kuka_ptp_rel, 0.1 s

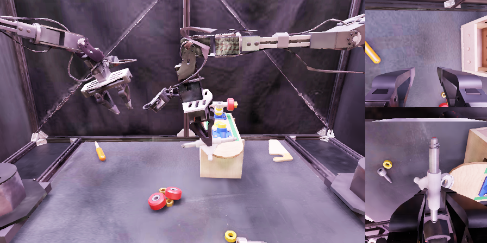R joints -4 25 -22 -1 99 5, 45 -36 176, -1 -21 -98, 98 -18 3, 16. L joints 45 -17 32 -2 46 -39, 245 202 196, 32 -38 -87, -15 -92 35, 35. Camera -467 43 409, 94 -4 -34, -4 -100 0

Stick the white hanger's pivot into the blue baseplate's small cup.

R: PTP_REL {A1 -1.79, A2 -3.31, A3 2.64, A4 -1.96, A5 -1.84, A6 -2.47}
R: GRIP(0.0)
L: GRIP(34.5)
